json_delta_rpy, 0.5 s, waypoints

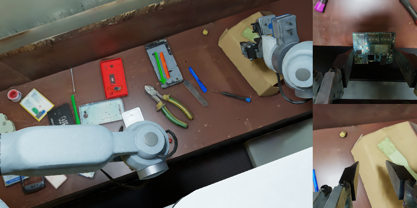R 400 -311 122, 55 -4 -84, -8 -100 0, 39. L 202 51 57, -1 0 -100, 2 -100 0, 56. Camera 116 59 1029, 22 -8 -97, -35 -94 0

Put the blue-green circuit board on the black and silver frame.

{"right": {"position": {"x": -0.2, "y": -0.1, "z": -0.3}, "grip": 0.40}, "left": {"position": {"x": 33.0, "y": 120.3, "z": -1.6}, "rotation": {"roll": 0.0, "pitch": -0.1, "yaw": -29.8}, "grip": 0.50}}
